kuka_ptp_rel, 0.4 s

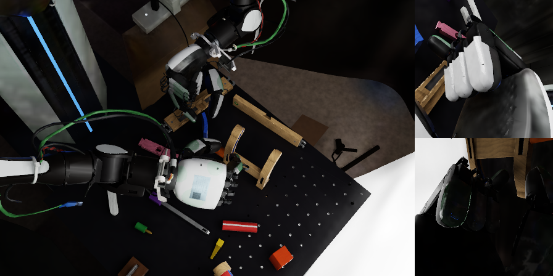R joints -33 -80 66 -142 -34 125, 446 69 90, -12 98 -17, -99 -12 0, 23, tips 38 96 69, 39 48 74, 24 75 5, 40 72 -8, 55 70 -20. L joints 66 -59 65 60 -71 117, 345 108 64, 66 -39 -64, -51 -86 1, 24, tips 17 -98 81, 18 -47 82, 14 -73 18, 31 -73 7, 48 -74 -3. Camera 647 -201 913, -28 30 -91, 73 68 0

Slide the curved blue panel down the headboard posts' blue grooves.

R: PTP_REL {A1 -0.04, A2 -1.90, A3 1.04, A4 0.94, A5 -0.52, A6 -1.05}
R: GRIP(30.0)
L: PTP_REL {A1 -0.56, A2 -2.40, A3 2.46, A4 0.40, A5 0.38, A6 -0.77}
L: GRIP(22.1)
